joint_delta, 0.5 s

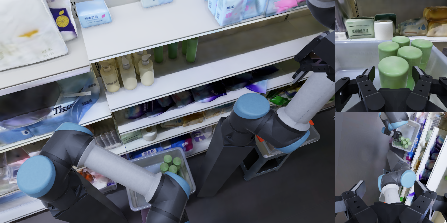R joints -132 -112 66 -40 -95 14, -196 -268 602, 10 -2 -99, 96 27 9, 85. L joints -242 18 70 -115 -41 -158, 17 -72 -507, 95 -8 -31, -8 -100 0, 66. Camera -327 66 939, 49 -17 -85, -34 -94 0

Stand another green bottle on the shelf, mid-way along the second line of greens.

L509503502488508507460
